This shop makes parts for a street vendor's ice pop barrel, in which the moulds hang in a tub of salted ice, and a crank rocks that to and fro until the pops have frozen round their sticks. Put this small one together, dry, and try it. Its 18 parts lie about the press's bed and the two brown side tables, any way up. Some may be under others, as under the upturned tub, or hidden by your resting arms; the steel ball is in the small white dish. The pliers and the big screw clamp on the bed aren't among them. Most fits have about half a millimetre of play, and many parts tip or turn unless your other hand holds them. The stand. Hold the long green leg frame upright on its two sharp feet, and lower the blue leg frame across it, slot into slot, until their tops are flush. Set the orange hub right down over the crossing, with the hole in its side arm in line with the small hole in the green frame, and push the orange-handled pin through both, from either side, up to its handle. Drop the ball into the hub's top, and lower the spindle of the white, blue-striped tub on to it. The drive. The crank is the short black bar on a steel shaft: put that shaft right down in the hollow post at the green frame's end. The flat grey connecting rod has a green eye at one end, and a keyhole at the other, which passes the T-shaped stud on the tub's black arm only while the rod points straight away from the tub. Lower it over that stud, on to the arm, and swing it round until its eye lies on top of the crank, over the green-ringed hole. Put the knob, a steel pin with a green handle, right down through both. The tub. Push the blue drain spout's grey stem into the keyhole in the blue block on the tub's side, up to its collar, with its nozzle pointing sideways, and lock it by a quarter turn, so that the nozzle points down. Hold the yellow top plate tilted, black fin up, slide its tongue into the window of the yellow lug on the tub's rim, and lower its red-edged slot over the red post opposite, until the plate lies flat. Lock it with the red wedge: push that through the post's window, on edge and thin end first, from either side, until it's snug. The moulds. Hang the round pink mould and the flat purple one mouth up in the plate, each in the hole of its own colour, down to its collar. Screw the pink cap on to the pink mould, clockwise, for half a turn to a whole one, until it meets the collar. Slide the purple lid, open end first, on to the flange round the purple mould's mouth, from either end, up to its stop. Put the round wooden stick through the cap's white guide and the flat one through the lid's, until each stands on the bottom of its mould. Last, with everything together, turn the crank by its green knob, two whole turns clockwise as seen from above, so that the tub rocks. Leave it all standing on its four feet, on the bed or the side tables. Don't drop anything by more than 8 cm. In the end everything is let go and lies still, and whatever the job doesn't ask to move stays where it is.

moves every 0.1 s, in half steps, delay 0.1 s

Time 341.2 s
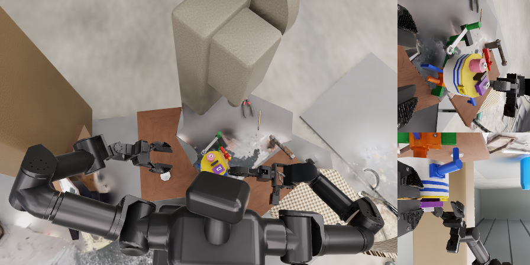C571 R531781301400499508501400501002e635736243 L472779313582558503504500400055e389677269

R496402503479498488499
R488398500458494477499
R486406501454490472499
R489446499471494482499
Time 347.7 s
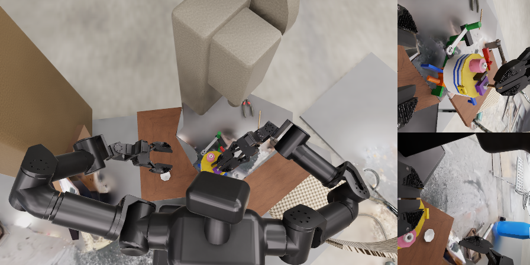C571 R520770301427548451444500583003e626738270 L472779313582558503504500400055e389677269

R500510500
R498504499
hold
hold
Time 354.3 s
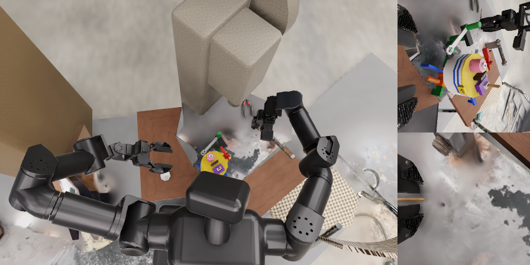C571 R576823363500600500401500515016e602732298 L472779313582558503504500400055e389677269

R500498500
hold
hold
hold
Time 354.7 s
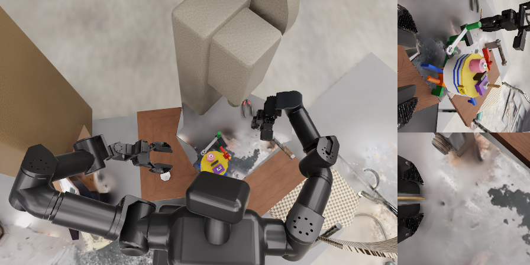C571 R576823363500600500401500515014e602732298 L472779313582558503504500400055e389677269

hold
R503498499
R502498501500500500486
R500498500500500500486
R500498500500500500491
hold
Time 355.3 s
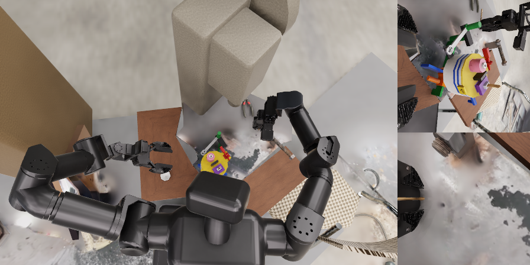C571 R576823363501600500401500515004e602732298 L472779313582558503504500400055e389677269

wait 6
R499472502
R499444502
R500456504
R500484504
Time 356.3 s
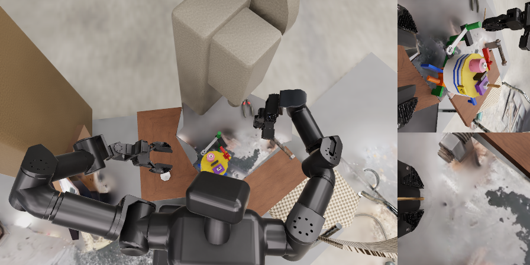C571 R576816363500600500401500515004e604731298 L472779313582558503504500400055e389677269

hold
hold
R489458478492506507497
R477416455483510514497
R474398452482512515497
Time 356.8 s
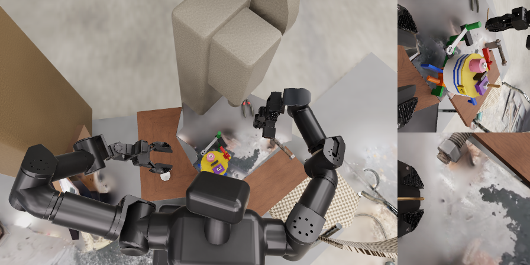C571 R574810360497600495402498518004e607730296 L472779313582558503504500400055e389677269

R471396450482512515497
R466398445480512516497
R463402443479512518497
R458406440478514520497e540450481
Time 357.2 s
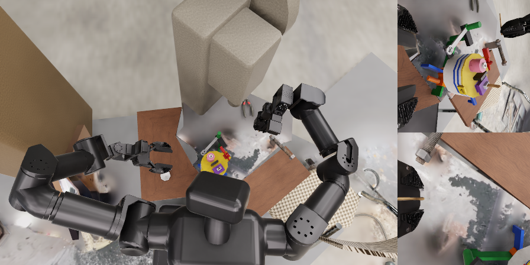C571 R568788348482597481405488529004e615725292 L472779313582558503504500400055e389677269

R456408439476514519497e539446478
R455412437474516518497
R448416433472516521497
R442420432469518524497
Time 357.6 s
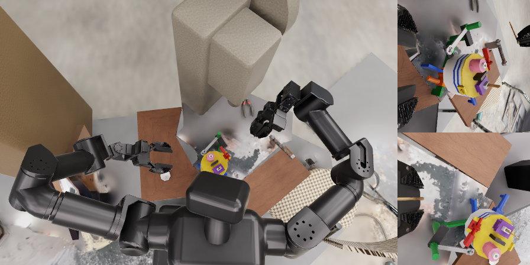C571 R557769335464587467412481543004e623717287 L472779313582558503504500400055e389677269

R434422434468520526497
R425430434465522531497e524482472
R420436433461524533497e524488470
R419454440458526531497
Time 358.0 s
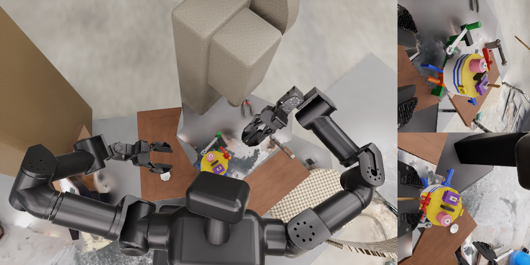C571 R543753322440566454425476562004e628715281 L472779313582558503504500400055e389677269

R413460446454528534497
R417476457450528537497
R422486471452526538497
R430498491450528537497
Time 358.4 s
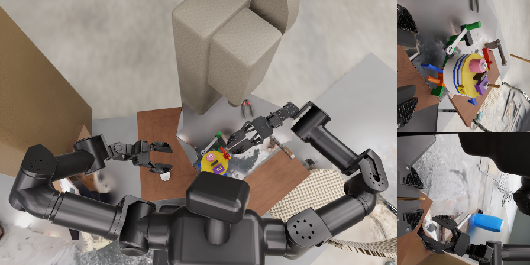C571 R525744313417531453447482583004e631718276 L472779313582558503504500400055e389677269

R434500505452528538497
R455522507465518526497e484560491
R474538506478510515497e482556495
R491526509490506506497
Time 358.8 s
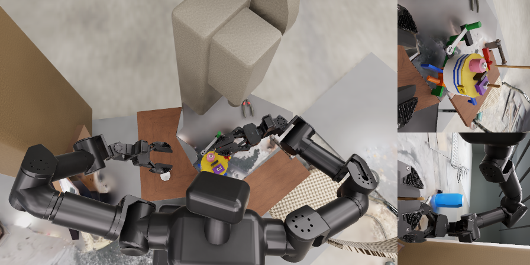C571 R514745314407500463463497593004e629727274 L472779313582558503504500400055e389677269

R497510505
R498500504
hold
hold
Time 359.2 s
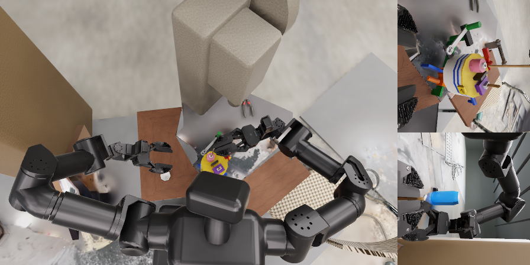C571 R513747315407497464464500593004e628731274 L472779313582558503504500400055e389677269

hold
R498502504
R498504504
R499504502
R500506500
R498506499
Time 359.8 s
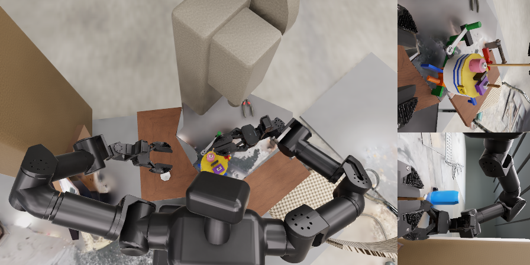C571 R513748315407497465465500593004e627731274 L472779313582558503504500400055e389677269

R498508499
R500508500
R500510500
R499510497
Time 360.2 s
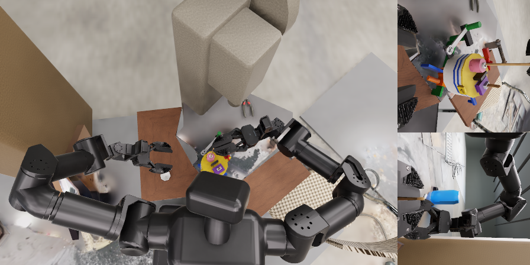C571 R513749315406497465465499594004e627731274 L472779313582558503504500400055e389677269

R499512497
R499518497
R500522496
R500500500500500500497
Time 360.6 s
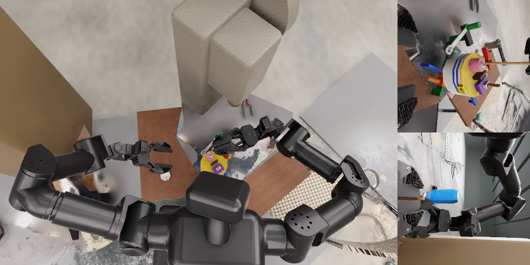C571 R513749316406496465465498594004e627732275 L472779313582558503504500400055e389677269

R500500500
R500500500
hold
hold
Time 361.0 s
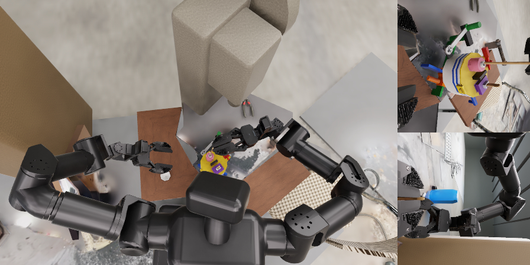C571 R512749316406496465465498594004e626732275 L472779313582558503504500400055e389677269

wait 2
R500496500
R500492500
R500492500
R500494500
hold
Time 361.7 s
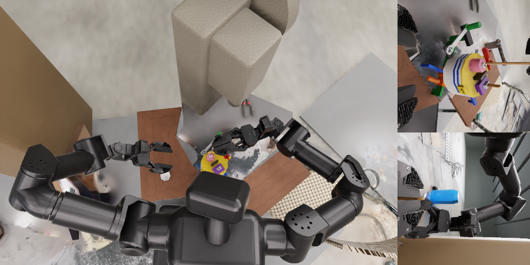C571 R512748316406497465465499594004e627732275 L472779313582558503504500400055e389677269

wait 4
R501502498
R499502497498498499497
R500502496
R500504496499498497497
R498504495
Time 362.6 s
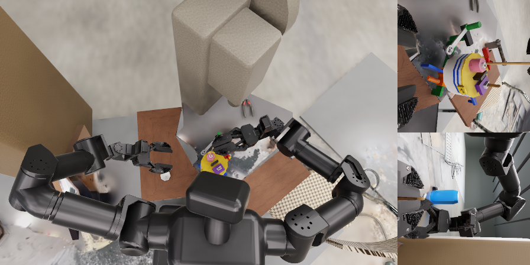C571 R513748316406497465465499594004e627732275 L472779313582558503504500400055e389677269

R500504496
R499506497
R501508498
R501510498
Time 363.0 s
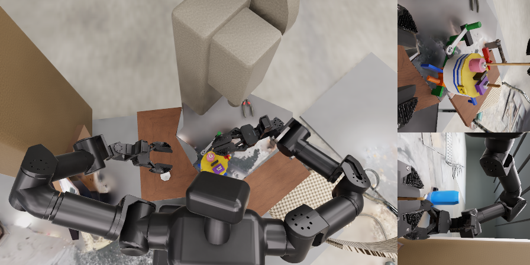C571 R512748315407498464464499593004e627731275 L472779313582558503504500400055e389677269

R499510497
R499512497
R499516497
R499518497
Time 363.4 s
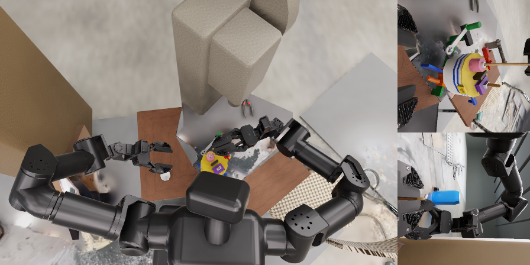C571 R513750315407498464464499593004e627732275 L472779313582558503504500400055e389677269

R499520497
R498514499
R498514499
R499516497
